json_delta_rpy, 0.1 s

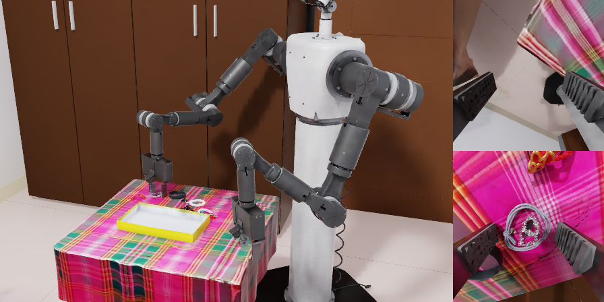R 593 -195 17, 3 1 -100, 42 -91 0, 68. L 469 445 90, -5 3 -100, 4 -100 -3, 80. Camera 989 1678 878, -32 -88 -34, -94 34 0

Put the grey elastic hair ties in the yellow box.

{"right": {"position": {"x": -0.1, "y": 0.0, "z": -1.1}, "rotation": {"roll": 0.0, "pitch": 0.1, "yaw": -0.1}, "grip": 0.85}}
